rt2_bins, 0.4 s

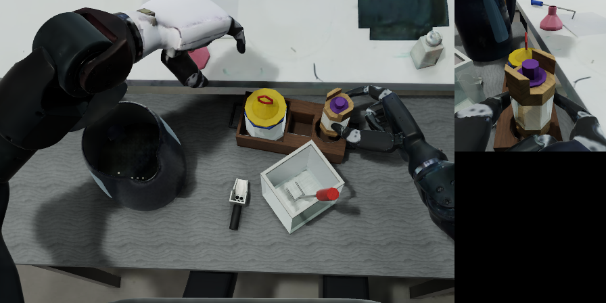R 484 -99 24, 20 92 -33, 98 -21 -2, 41, tips -1 95 168, -4 157 182, -10 98 117, -31 99 119, -48 100 120. L 480 76 191, -12 -13 -98, 71 -71 0, 58, tips -8 103 160, -6 181 166, 8 110 110, 33 113 109, 41 115 111. Camera 148 -3 849, 31 9 -95, 5 -100 -8

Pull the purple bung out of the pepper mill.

0 130 128 122 128 128 128 255 128 128 128 128 128 128 128 128 128 128 128 128 128 128 128 128 128 128 128 128 128 74 128 128 128 128 128 128 128 128 128 128 128 128 128 128 128
